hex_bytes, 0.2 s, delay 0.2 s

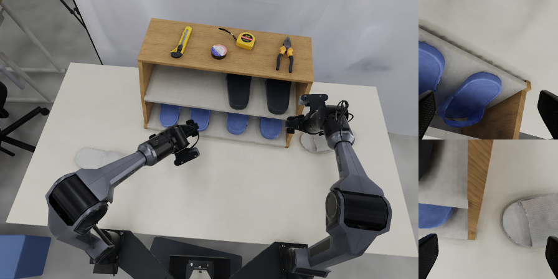R 353 744 392, 12 93 34, 99 -10 -5, 99. L -99 762 366, -12 87 48, -91 10 -41, 98. Camera 893, 3 91 42, 100 -3 0

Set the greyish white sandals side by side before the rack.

7F289A8387FD7C97D000077E96484777885F70F00C
